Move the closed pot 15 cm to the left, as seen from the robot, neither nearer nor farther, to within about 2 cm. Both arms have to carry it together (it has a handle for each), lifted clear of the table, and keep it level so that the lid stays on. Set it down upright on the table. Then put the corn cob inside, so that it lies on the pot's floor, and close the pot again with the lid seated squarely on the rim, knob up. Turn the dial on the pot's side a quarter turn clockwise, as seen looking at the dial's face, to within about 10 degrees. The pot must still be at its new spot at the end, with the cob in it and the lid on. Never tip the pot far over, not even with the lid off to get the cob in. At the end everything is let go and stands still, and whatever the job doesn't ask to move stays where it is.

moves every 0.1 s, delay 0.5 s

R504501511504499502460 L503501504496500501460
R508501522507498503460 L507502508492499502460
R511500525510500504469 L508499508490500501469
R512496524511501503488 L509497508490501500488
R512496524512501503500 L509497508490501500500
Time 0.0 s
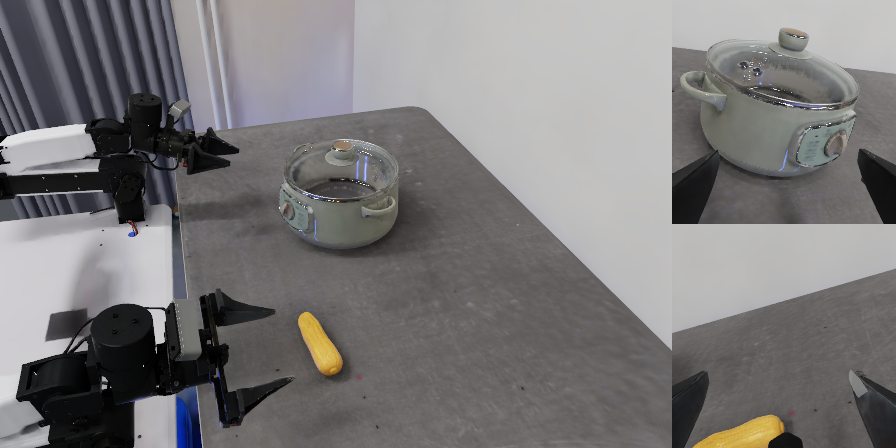C537 R483628359593513534528533410088 L448632483598520493498477403089

R512495525513501503500 L509496507491501500500
R512494526513500503500 L508495507491501499500
R512493526513500503500 L509495508491500499500
R512493527513500503500 L509496508491500500500
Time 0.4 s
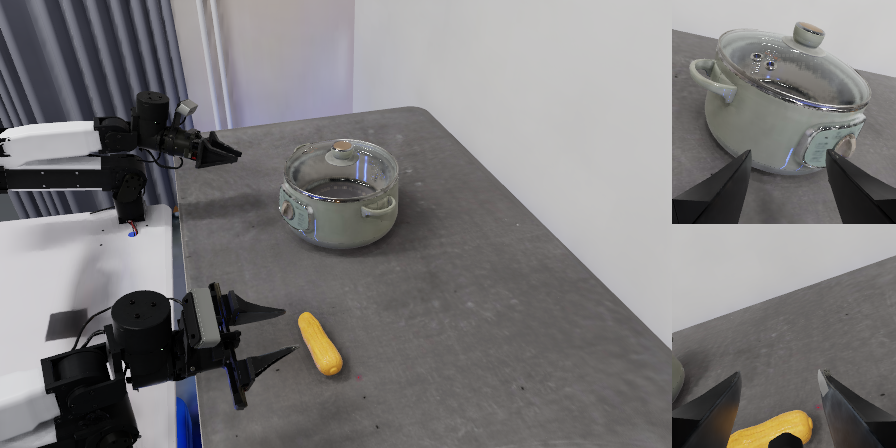C537 R486630369590517540530542415045 L450634487597524493502465406045

R512494527513500503500 L509495508491500500500
R512494527513500503500 L509496508490501500500
R512495527513499503500 L509496509490500500500
R512496527513499504500 L509496508491500500500
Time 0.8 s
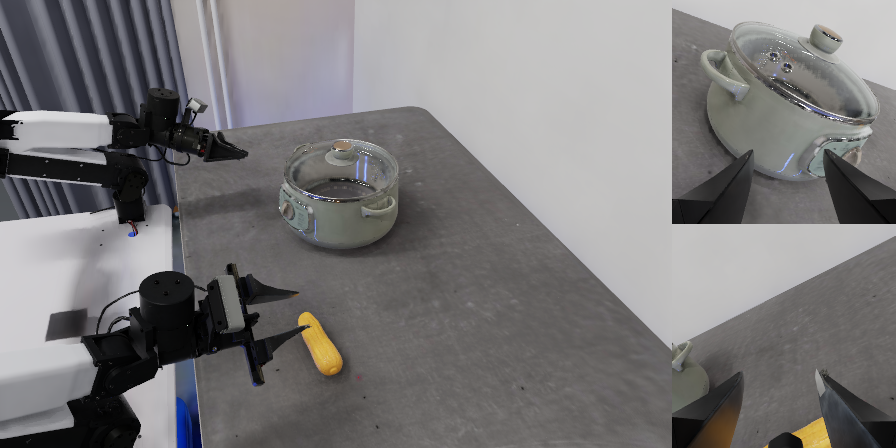C537 R489631379588518544528555421044 L453634491596526491504453412045

R511497528513499504500 L509496509491500500500
R511497529512499504500 L508497509491500500500
R511498528512499504500 L508496509491500500500
R512498527512499504500 L509496509491500500500
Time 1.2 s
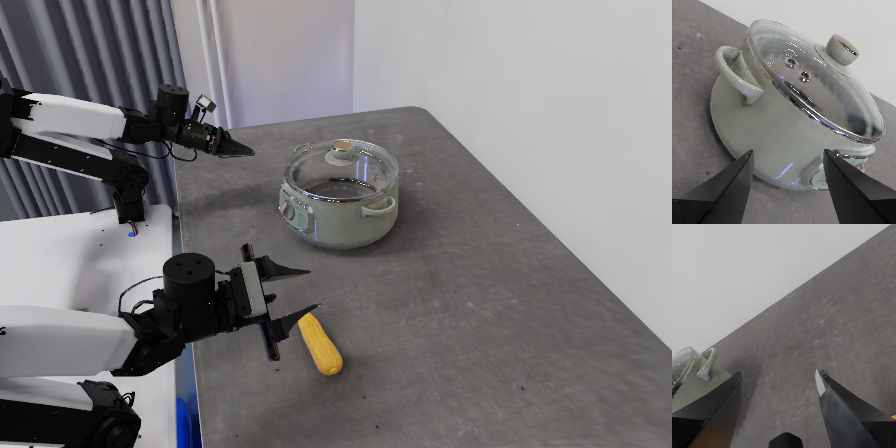C537 R493631390586516548526567430044 L456635495596527489507442419045

R511499527512499505500 L509497508491501500500
R511499529512498505500 L509497508491500500500
R510500529511498505500 L509497509490500500500
R510501529511498505500 L509498510490500501500
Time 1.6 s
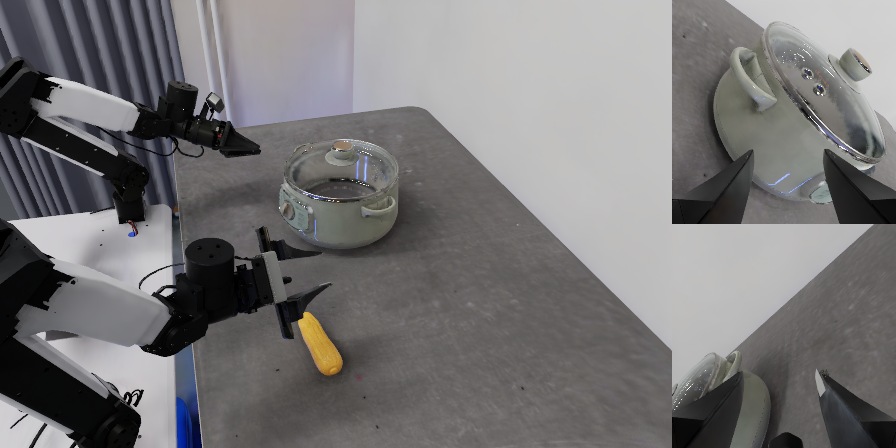C537 R497631401584515553523578441044 L459635498595528487510432427045

R510501529511498505500 L508498509491500501500
R510502529511498505500 L508498509491500501500
R510503529511498505500 L509498509491500501500
R510504528511497506500 L509499509490500501500
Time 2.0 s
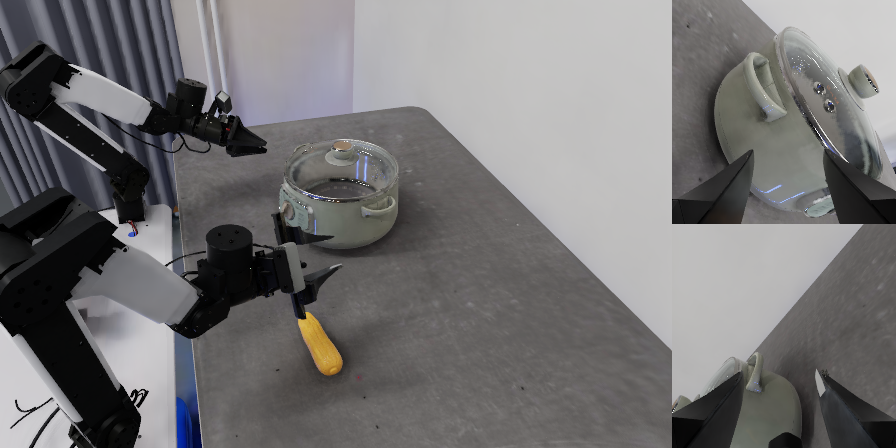C537 R501632412582512556519586453044 L463636502595528484512423437045

R511504528511497506500 L509499509490500501500
R511505528511497506500 L508499510490500501500
R511507528511498506500 L508499510491500501500
R507506517507499504500 L505499505494500500500
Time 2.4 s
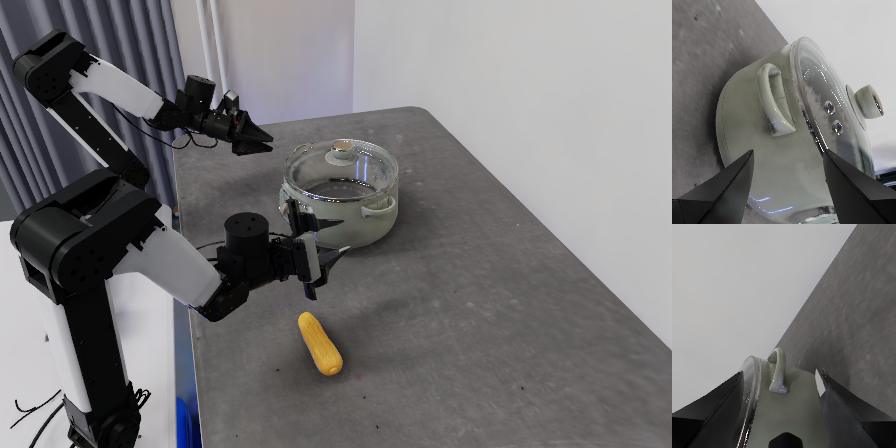C537 R505632423580509560515593466044 L466636506594529482515416448045

R507507514507498504500 L505499504495500500500
R510508514507498504500 L506499505495501500500
R510510515507498504500 L506499506494501500500
R506507508505499503500 L504498504497501500500
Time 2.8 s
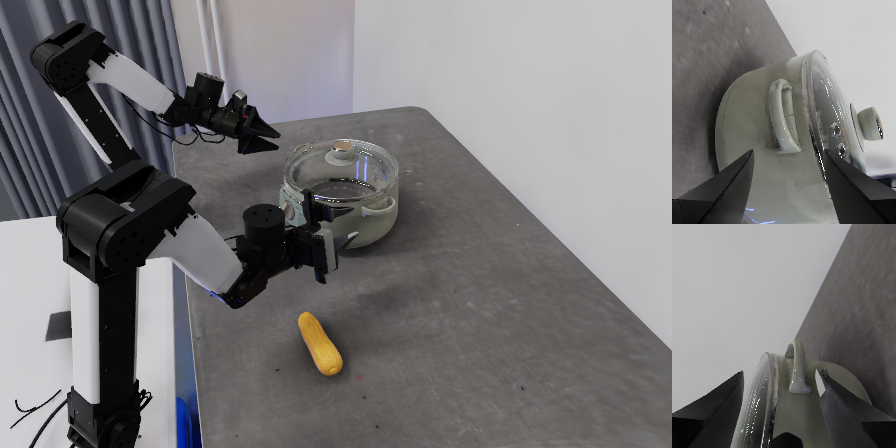C537 R509633433577506563509597480044 L469637510593529479519410459045

R506507506504499502500 L503498503498500500500
R507507505504499502500 L503499503497500500500
R507510505504499503500 L503501503497500500500
R506508505504499503500 L503500502497501500500
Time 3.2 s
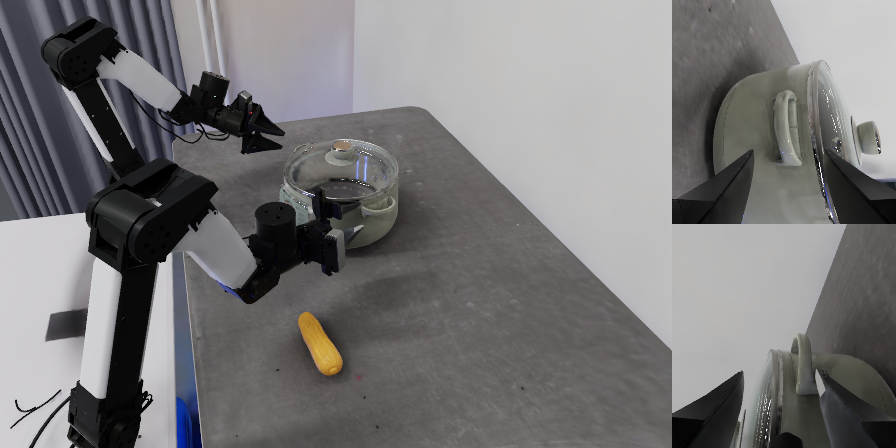C537 R512635439575504566505599488044 L471637511593528477520408466045

R506508504503500502500 L503498502
R506509504503500502500 L502499502498501500500
R506509504503499502500 L502500502497500500500
R504507502
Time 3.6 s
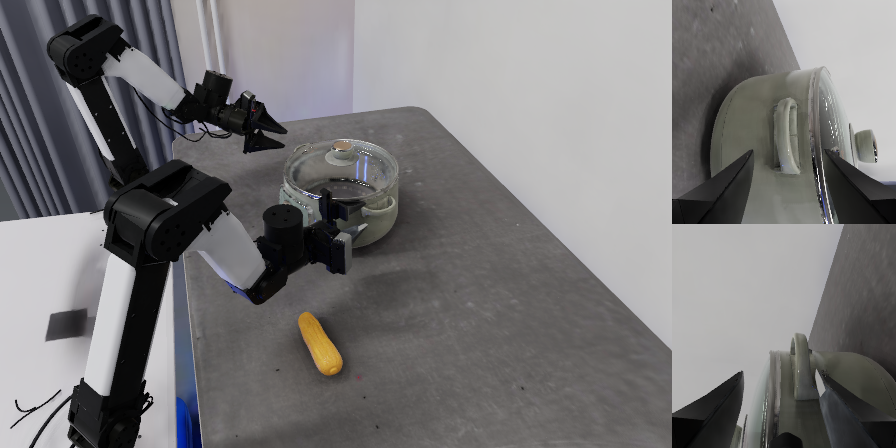C537 R514637441574502567502600494044 L472637513593528477521407470045

R503505501
R501504501
R501505500
R501505500
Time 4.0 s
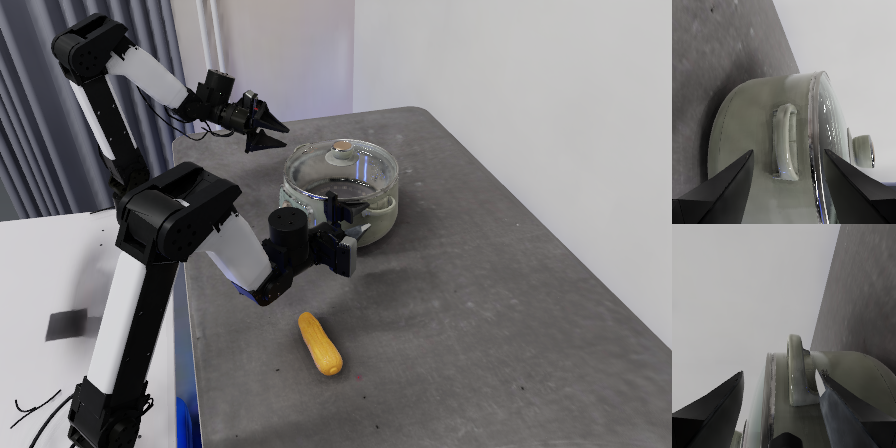C537 R516638443574501567500600499044 L472637514593528476521406473045

R501505500
R501505500
R501505500
R501505500
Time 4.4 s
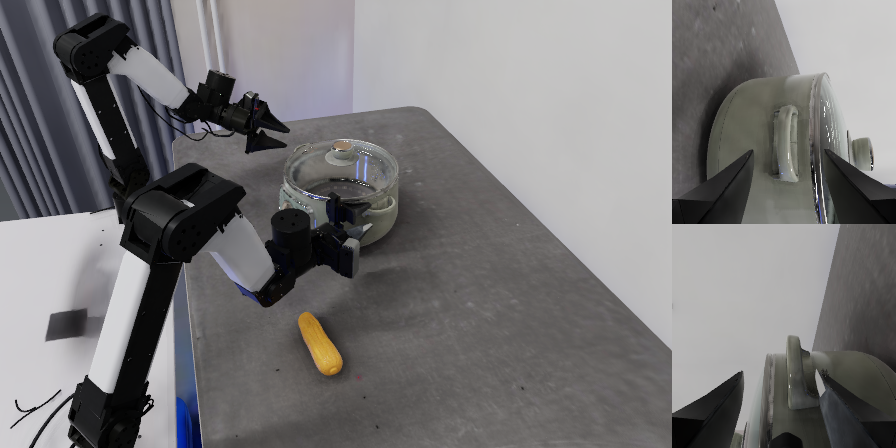C537 R516638443574500568500600500044 L473637514593528476521406474045

R501504500
R501503499
hold
hold
hold
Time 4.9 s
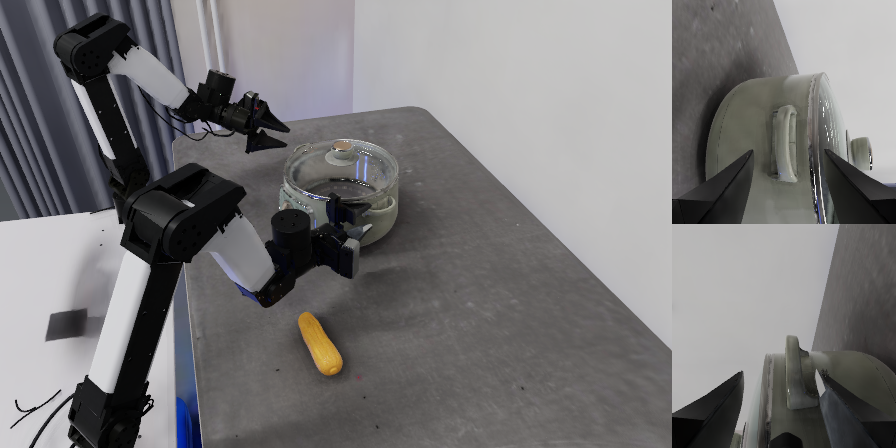C537 R516639443574500568500600500044 L473637514593527476521406474045

hold
R508501509 L508503498
R517502517500498500500 L516506496500498500500
R521503521 L521507495500496500500
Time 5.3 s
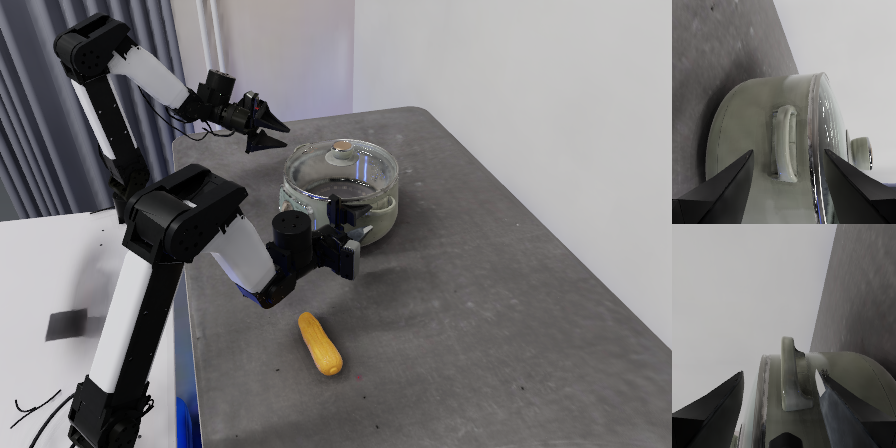C537 R516640443574501568500600499044 L473637514593527476521406474045

R521505521499497501500 L522507496500495500500
R520505522499497501500 L522508497500495501500
R521505522499497501500 L522508497500496501500
R513505513498498501460 L514504499500497500460
R504504505498499501460 L505502501499497500460
R500503501499500501469 L501500502499498500470
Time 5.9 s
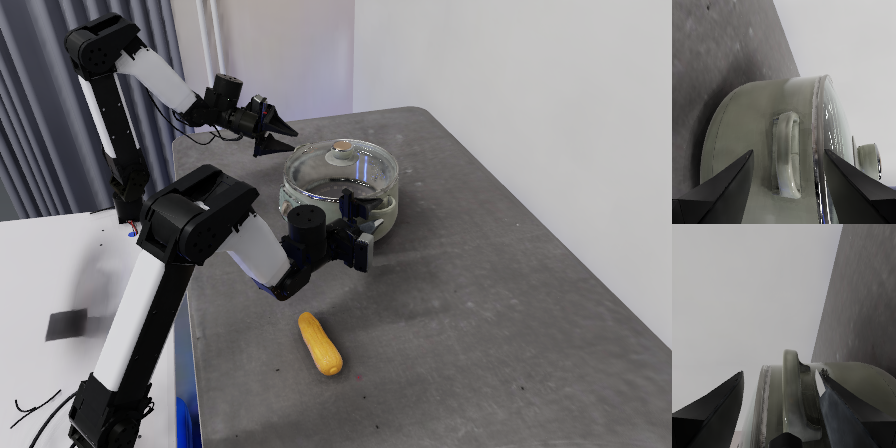C537 R524639450572499569500600501044 L479639512593527477521406473045

R499498501501500500487 L500500501499499500488
R499498501501500501487 L500500501499499500488
R499498501501500501487 L501500500499499500488
R500478501506500496490 L503490501502500496490
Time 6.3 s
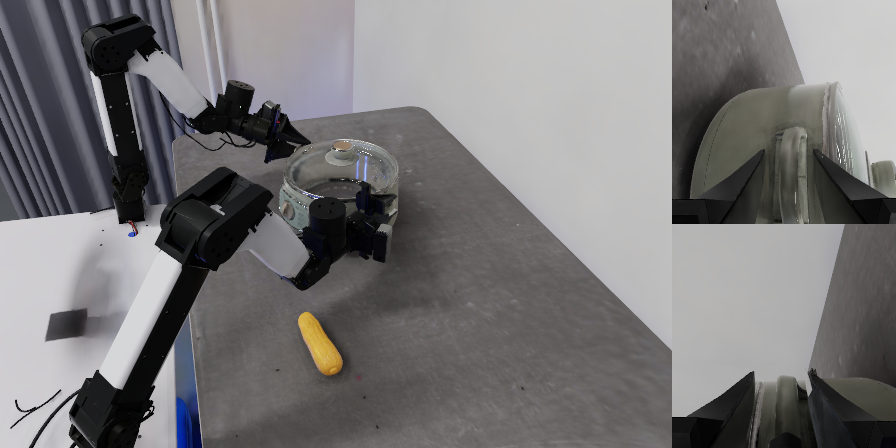C537 R529641455570502571500600498013 L485641511594528480522406474013

R500458501511500492490 L505480502504501493490
R499440502514500490490 L506467502505501490490
R498422502517500487490 L507454503507501488490
R498424501517500487490 L507456503507502488490
R498427501518500487490 L507461502507502488490
R496420506517500488490 L503455506506501490490
R495423506516499488490 L503459506505501491490
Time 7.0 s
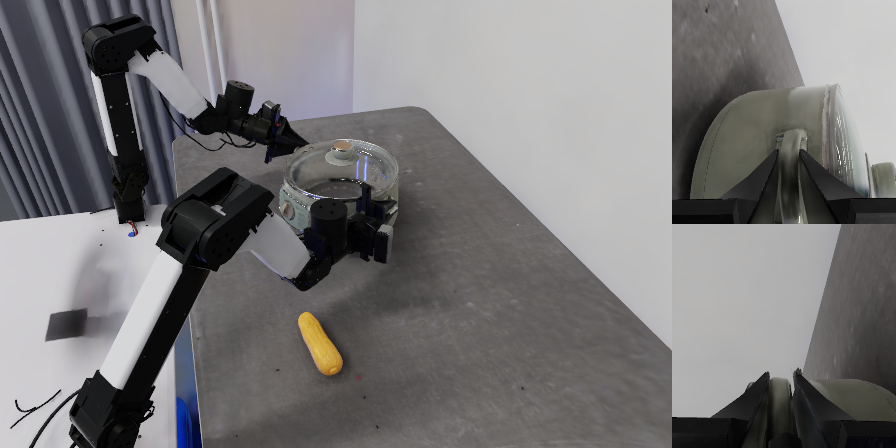C537 R529641455570502571500600497013 L485641511594528480522406473013

R496426504516500487490 L504462504505502490490
R496419505516500487490 L503456507505501491490
R495424505516499488490 L502460505505501492490
R496426503517500487490 L504463503505502490490
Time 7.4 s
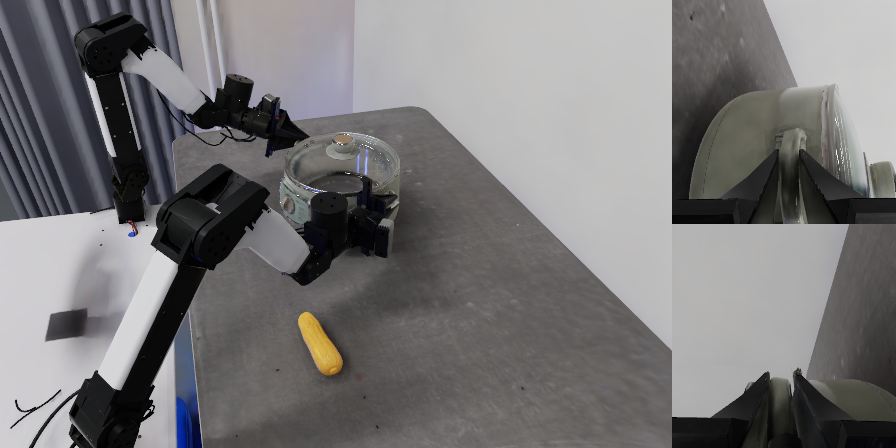C537 R529638456570502571499600498012 L485637511594528481522406472013

R493432514517499488490 L500472514505501491490
R489435528516498489490 L494476527505500493490
R489436530517498489490 L493477528505500493490
R489438530517498490490 L493480529505500494490
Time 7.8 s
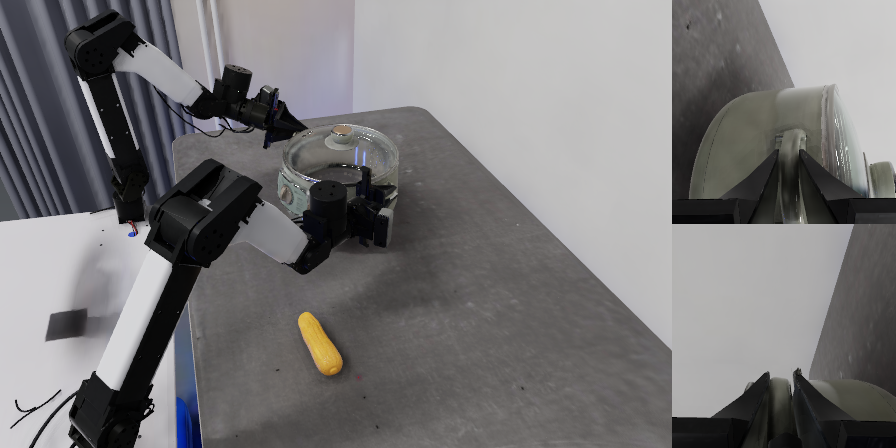C537 R529632458570502571499600498012 L484631514594527481522407472013

R489439533517498490490 L492483532505500495490
R489438529517498490490 L493482528504501495490
R489439529517498490490 L492484528504501495490
R489439532517498490490 L491486531504500495490
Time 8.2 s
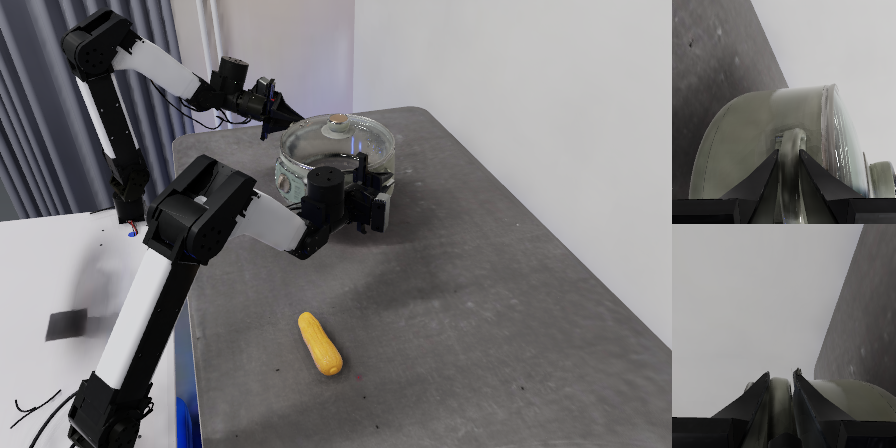C537 R527630466569501572500600498012 L481629521595526483521406472013

R489438527518499490490 L492486525504501495490
R490446524518499491490 L494494523504501496490
R492452525518499491490 L495500524503501496490
R492460521517499491490 L496509519503501496490
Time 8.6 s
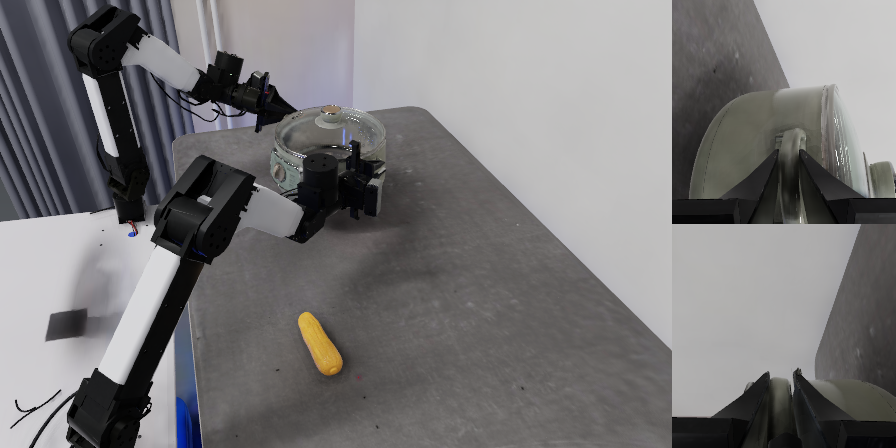C537 R524632478567503574499600497012 L477630532595527484522406473013

R493463514517499491490 L497512513503501496490
R497466507515500492490 L500507506502501497490
R498470504512500494490 L501501502501501498490
R498482503508500497490 L500505500498500500490
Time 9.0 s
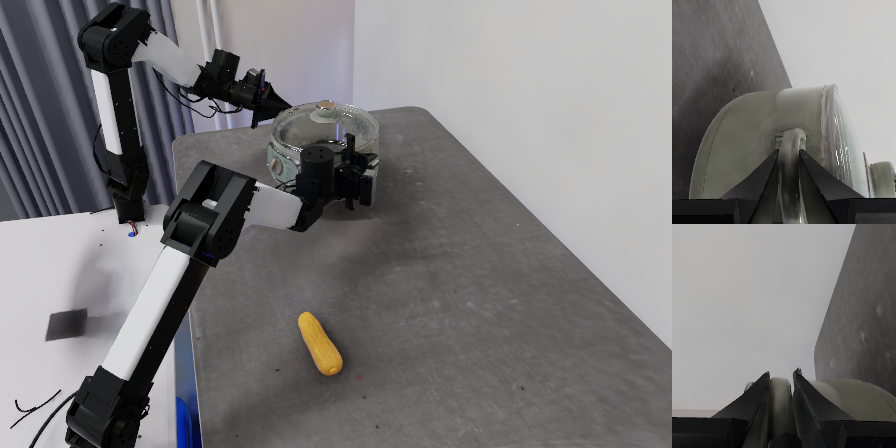C537 R521636489566503575499600497012 L474634542595528487524406474013

R498496502503500499490 L499510499496499502490
R498510501500500502490 L498514499494498504490
R498524500496500504490 L496518499493496506490
R498524500496500504490 L496518499492496506490
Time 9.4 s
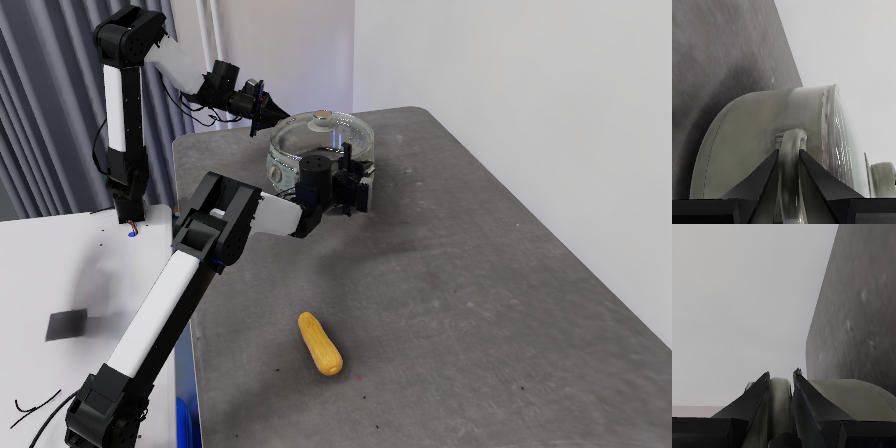C537 R520642492565502576500600497012 L472641545595528487524406474013

R498523500496500504540 L496517499493496505540
R498522500496500504540 L497517499493496505540
R498519501496500503540 L498514499495497505540
R498511501497500501526 L499505500498499502525
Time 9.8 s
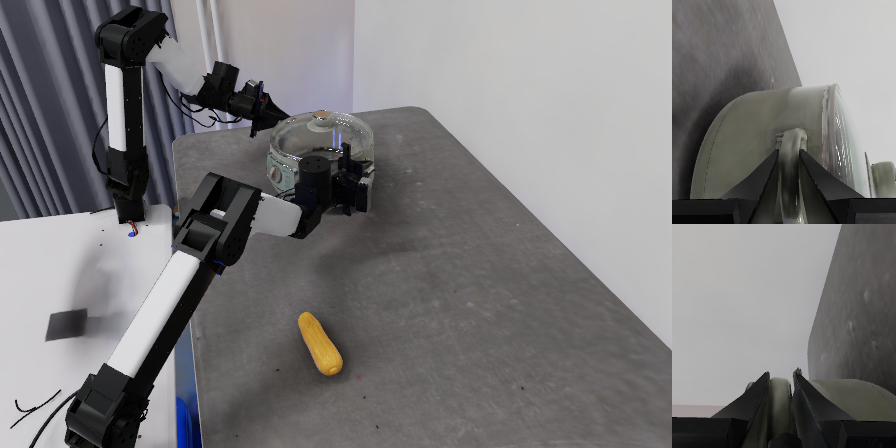C537 R520641492565502576501600498013 L472641545595527487523406474013

R499504501498500500512 L500503500498499502512
L500502500
L500503500
L500503500
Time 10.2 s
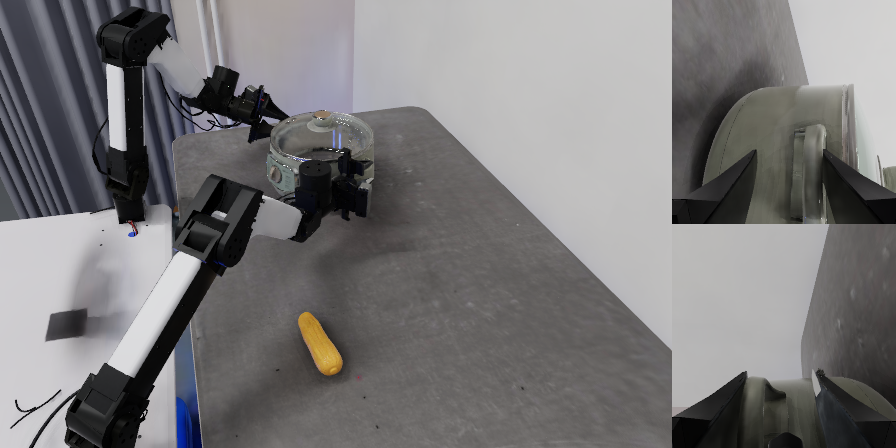C537 R520647492565506576497600495054 L471645545595530488528406481054

L500502500
R494495493501500499500 L491498501500500500500
R488493486 L483493502501500499500
R490493490 L487494501
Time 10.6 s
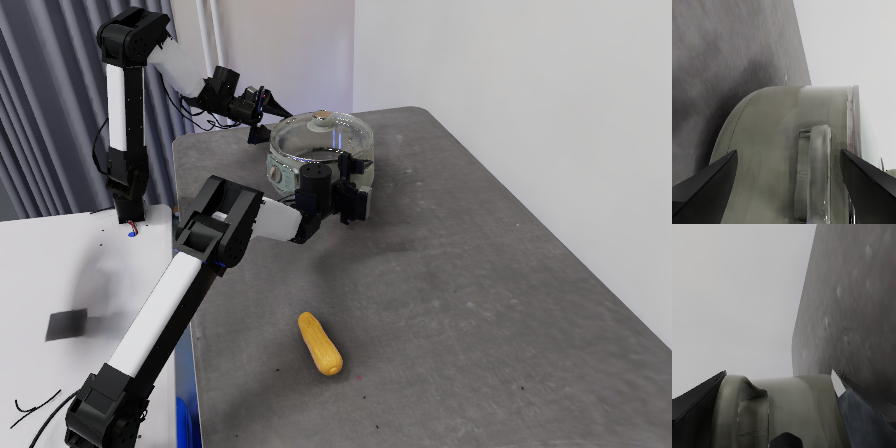C537 R520648492565507576496600494065 L471646545594531488528406482066

R492491491503500499500 L488496499
R492492489503501499500 L487496499500501500500
R492489488503501498500 L486494500
R495489493503501499500 L492496499
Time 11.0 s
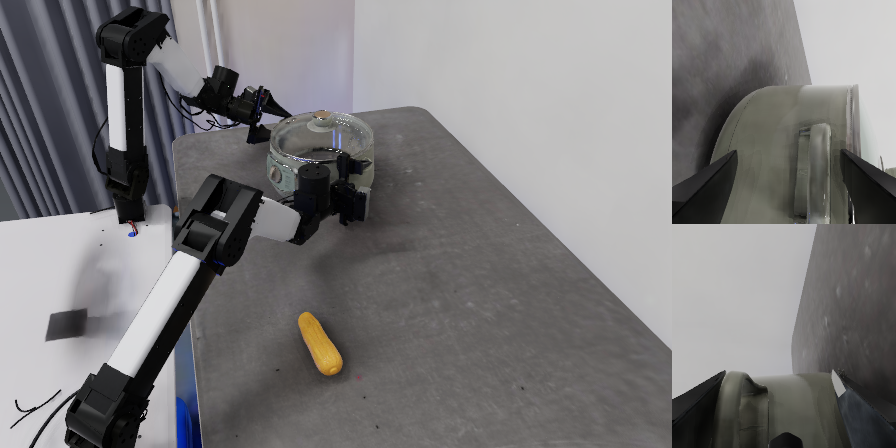C537 R518648490565508576497600493066 L468644546595530489528406481066

R496491494 L494497498
R496493493 L494497498500501500500
R496492493502501499500 L492496499
R496491494503500499500 L493496499
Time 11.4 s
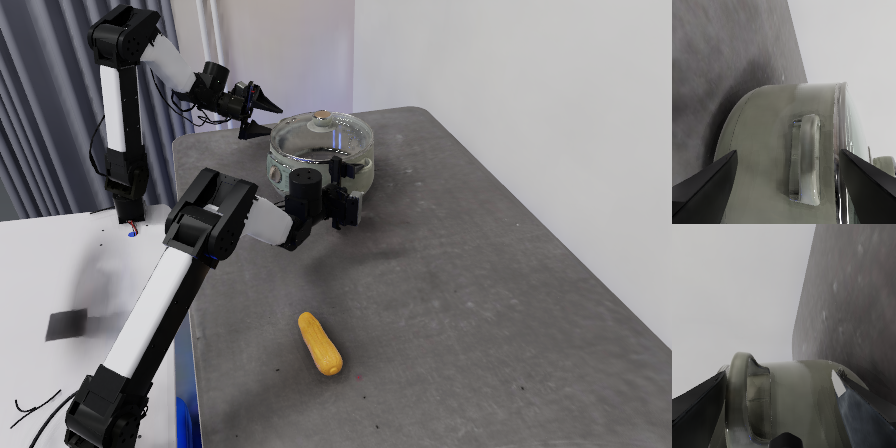C537 R514647486565506576497600494066 L464642546595529489527406479066

R496492493 L493496499500501499500
R495492493 L493497499
R497492496 L495498499
R499494499 L498499498
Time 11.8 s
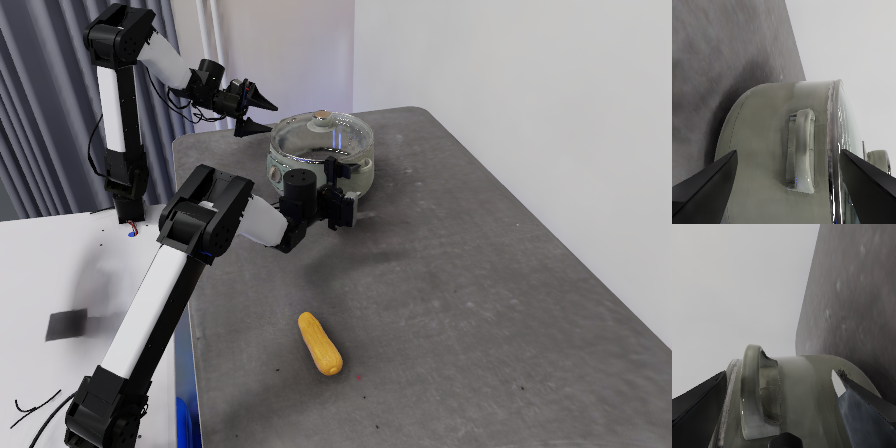C537 R512645485565505576498600495066 L461641547595529488526406479066

R500496499 L500499498
R500496499
R500496499
R500496499
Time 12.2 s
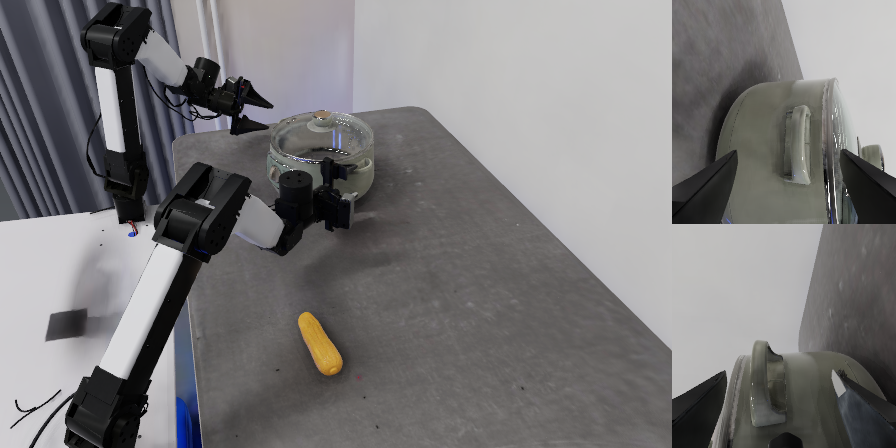C537 R511644483564504576498600496066 L459640547595528488525406478066

R500496499
R500496499
R500497499
hold
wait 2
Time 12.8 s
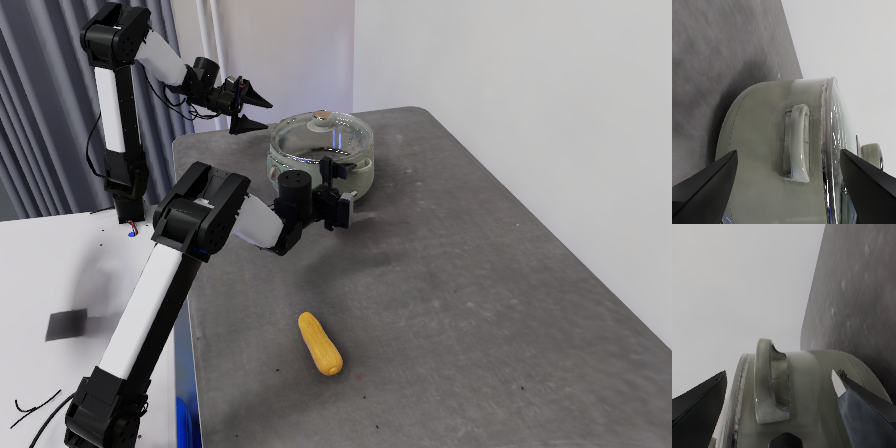C537 R511644483564504576498600497066 L459639547595528488525406478066

R500492488493502496468 L502490497506503504509
R500484476486504493468 L503479495512506508509
R500479470482505490481 L504475494515507511506
R500482469481505490500 L503480492515507513500
R500491468482504492500 L503482491515507514500
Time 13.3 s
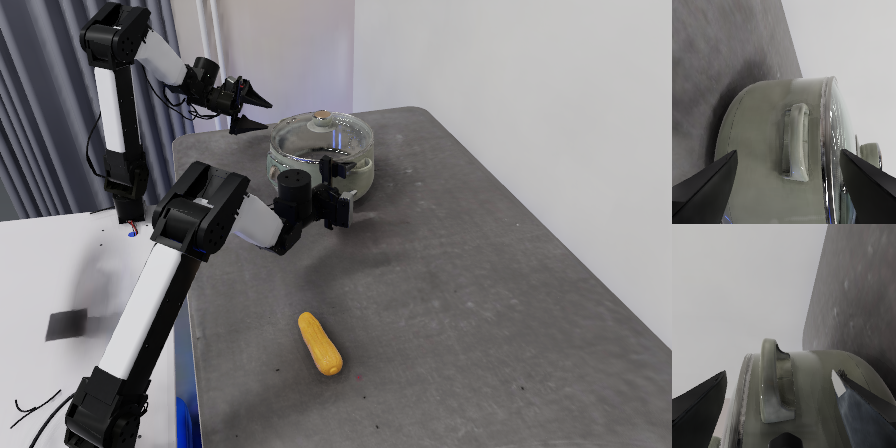C537 R511643482564503576498600497066 L459639547595528488525406478066

R499493468484504493500 L503481491515507514500
R499495468486503494500 L504482490515507514500
R498496468487503494500 L506484489515507513500
R498497468488503495500 L508487487515507513500
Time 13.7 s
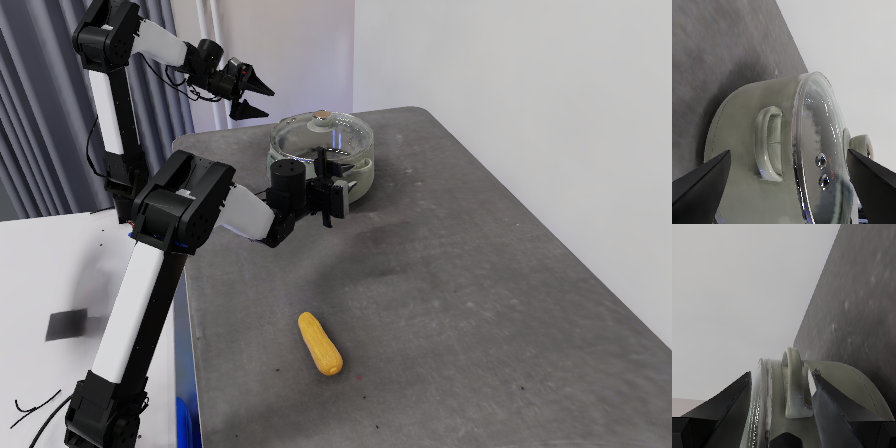C537 R509635473569509572508598480035 L461629545591540486531414460075

R498498468489503495500 L510489485515507513500
R498498468489502495500 L512492483515506513500
R497498468489502495500 L514495482515506513500
R497498469490503495500 L515498481514505512500
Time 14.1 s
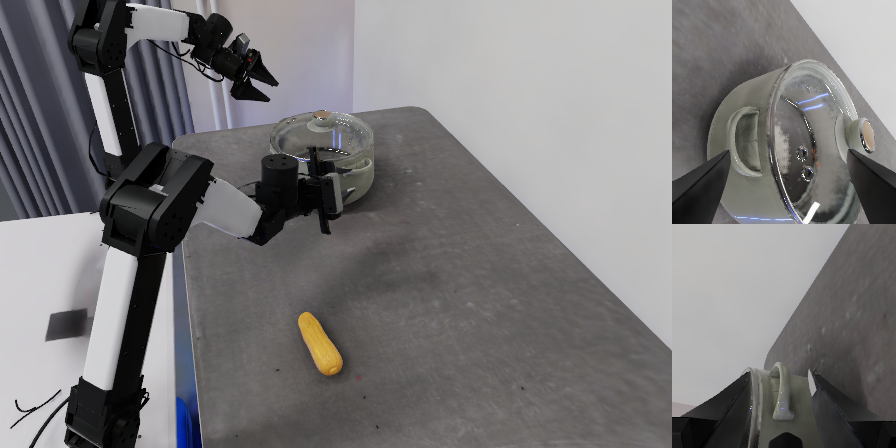C537 R508632461572516567514592463035 L464620542582556487538429440075

R497498469490503496500 L516500482514505511500
R497499468490503496500 L516501482513505511500
R497498468490502496500 L516501483513504510500
R497498468490502495500 L516503483513504511500
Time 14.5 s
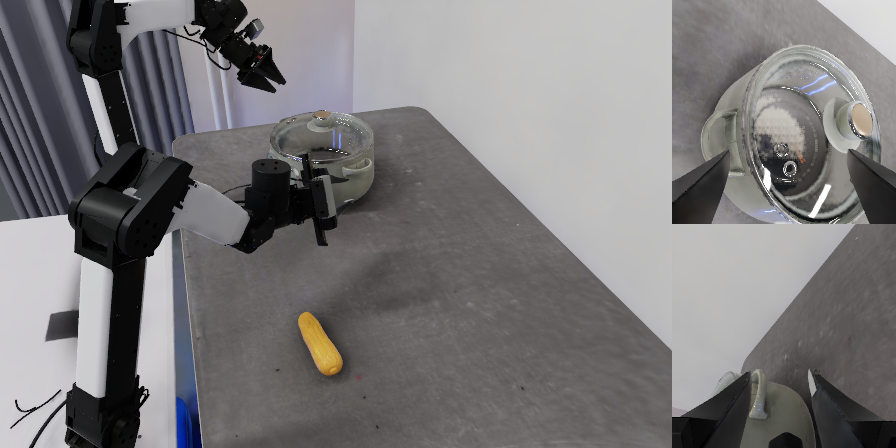C537 R506630449575520563518586452035 L469615535572569491540448424075

R497498468489502495500 L517502483513504511500
R499499480493502497500 L510502491508501507500
R499500483493502497500 L507503493507501506500
R498501481493502498500 L508502492507501506500
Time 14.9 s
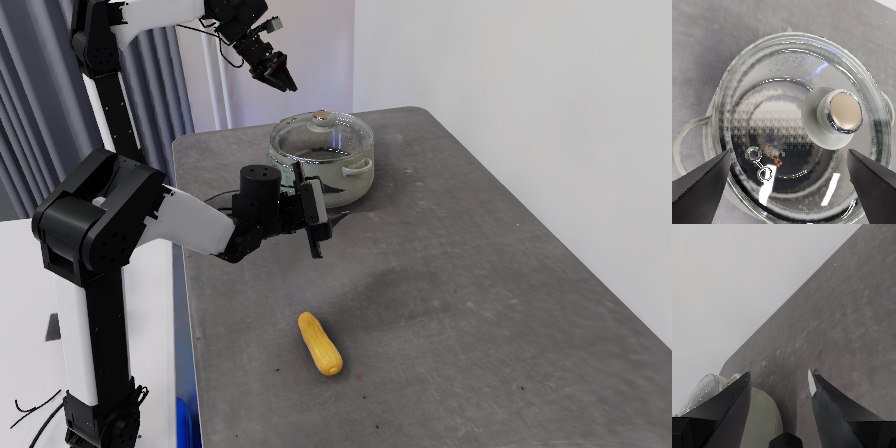C537 R504629437578522559521579442035 L476614526562578497537467413075

R498498479493502497500 L511502489508502507500
R500499487496501498500 L506502495505500505500
R500501490496501499500 L504503498504499504500
R499500490496501499500 L504502497504500504500
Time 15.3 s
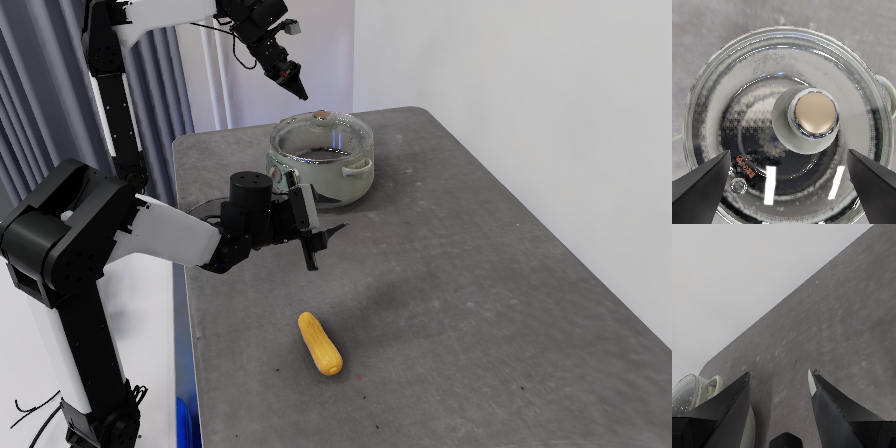C537 R503628429580524555523572435035 L481614521555583504534482408075

R499499489496501498500 L505502496504500504500
R500500489497501498500 L504502497504500503500
R500500490497501499500 L504503498504499503500
R500498491497501499500 L505502498504500503500
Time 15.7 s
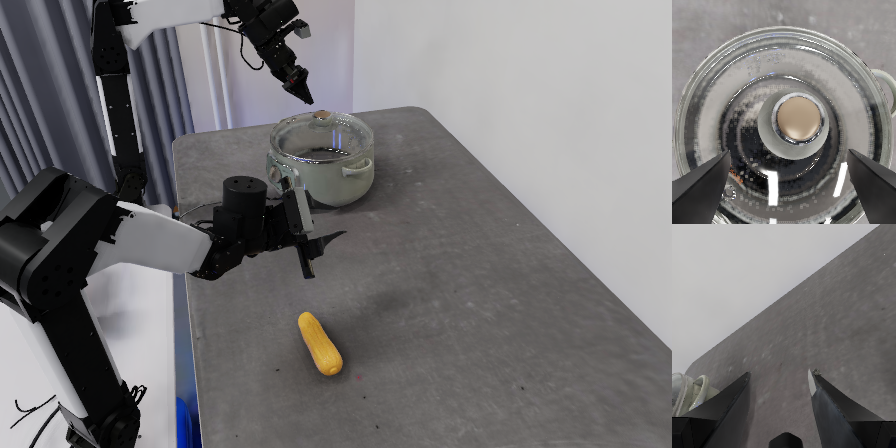C537 R502628423581525553524568431035 L484614517551586508531490405075

R500499491497501499500 L505502497503500504500
R501501493497501499500 L502502499502499503500
R501501496 L500503501
R501500498 L500503503
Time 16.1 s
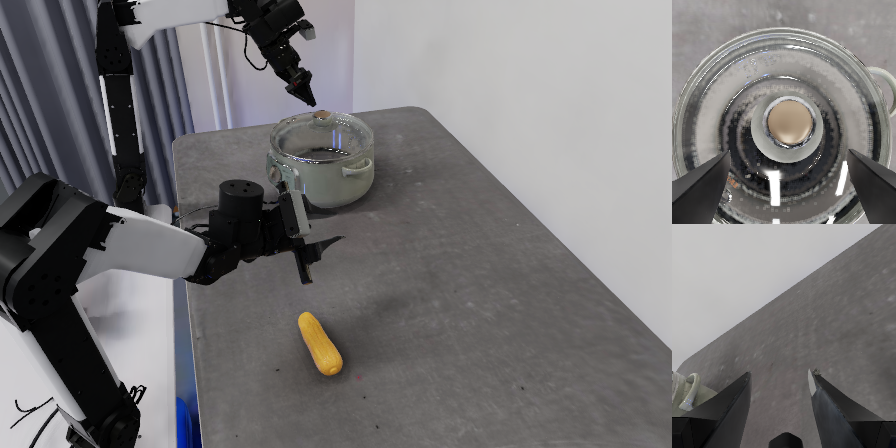C537 R502628420582525551525565429035 L486614514548587511529496404075

R501500498 L500503502
R501500498 L500502502
L500502502
L500502502
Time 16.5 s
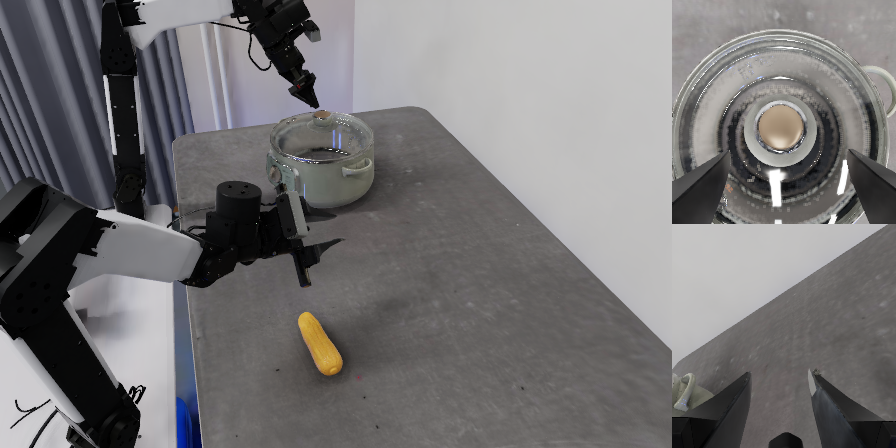C537 R501627418582526551525564427035 L487614513546588513528499404075

L500502502
L500502502
L500502502
L500502502
L500503502
L500502501
hold
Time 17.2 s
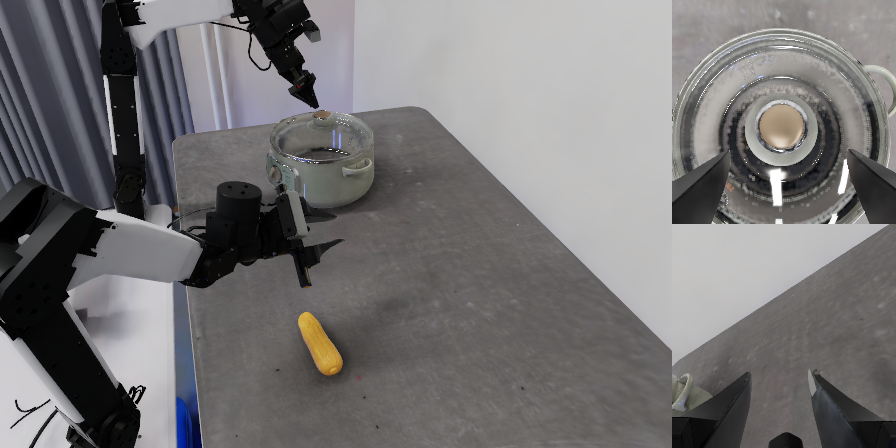C537 R502627417583526550525563426035 L487614513546588513528499404075

hold
L505510503
L509518505
L513522506
L514521507
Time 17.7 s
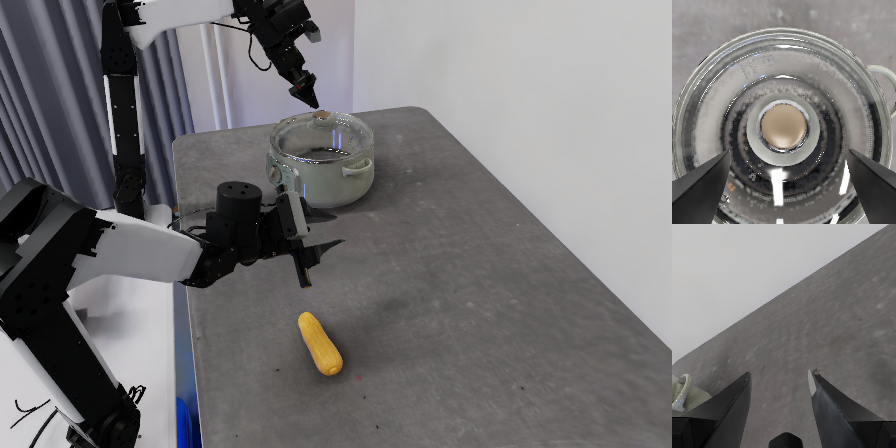C537 R502627417583526550525563426035 L487614513546588513529500404075

L514520507
L513521507
L509512505501499499460
L505504504501499499460
L502500503501499499460
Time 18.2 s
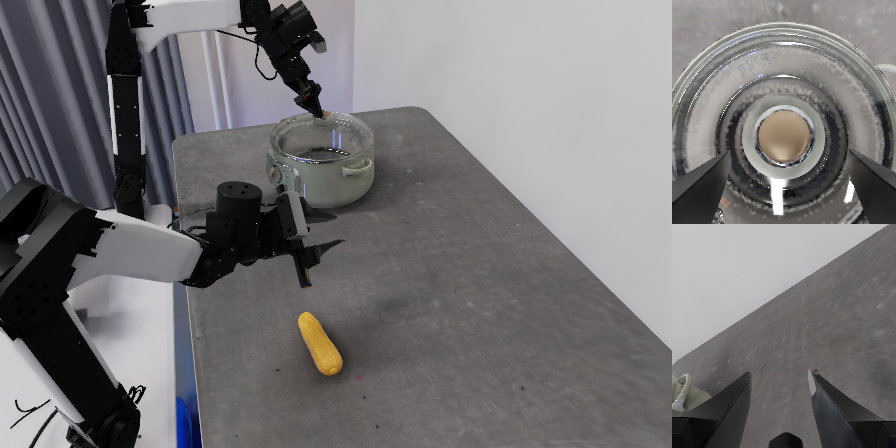C537 R502627417583526550525563426035 L491621515545588513529500404075

L501500502500499499460
L501500502500499499460
L502500502500500499460
R498498490497501499500 L505485503501500495490
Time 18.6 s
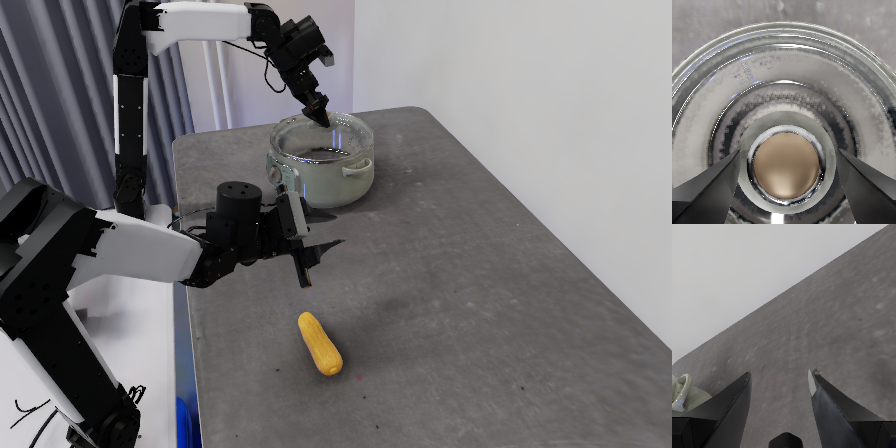C537 R502627417583526550525563426035 L493627516545588514529500404045

R497497480495501497500 L509470504502500492490
R497497476493502497500 L513460504503500489490
R496499474492502497500 L513458491503503490490
R495499472491501496500 L508464477502506493490
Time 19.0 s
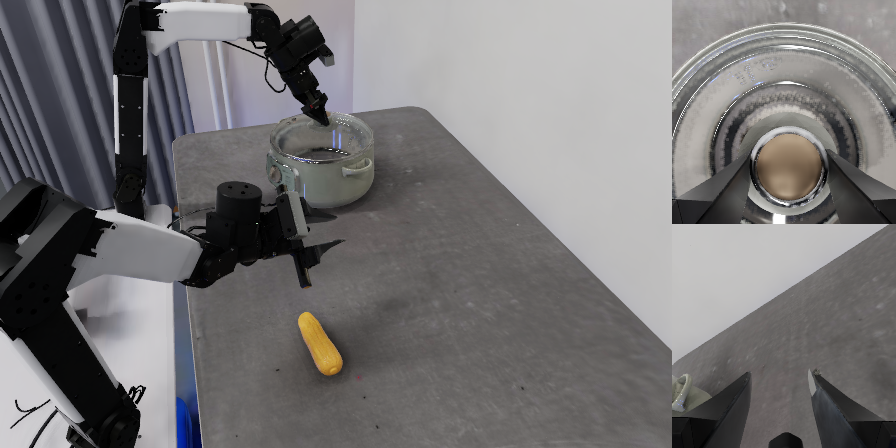C537 R502627417583526550525563426035 L493627516545588514529500404046

R496499476492501497500 L504472474501507496490
R497498480493501497500 L503480470500508496490
R496499479493501497500 L504485467501508495490
R496499477493501497500 L504488463501509495490
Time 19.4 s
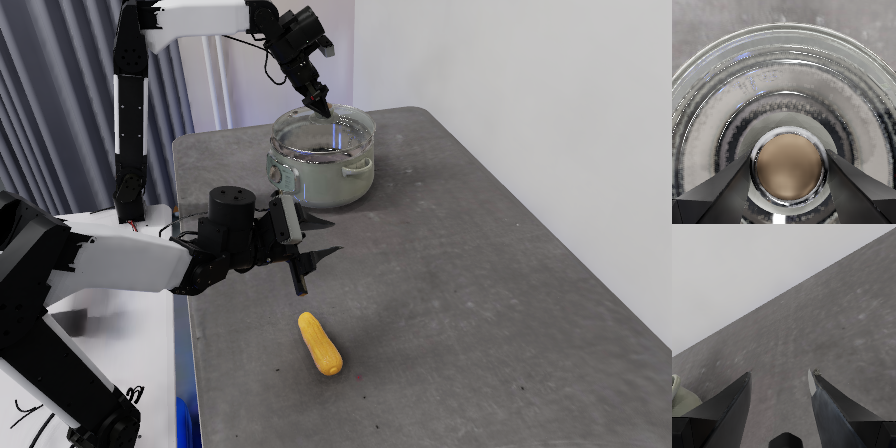C537 R500626409585526546525557422035 L495619516548586515529501404046

R497499484495501498500 L505489473500507494490
R497499485495501498500 L505489475500507494490
R497499481494501498500 L506488471501508494490
R497498477493501497500 L507487463501509494490
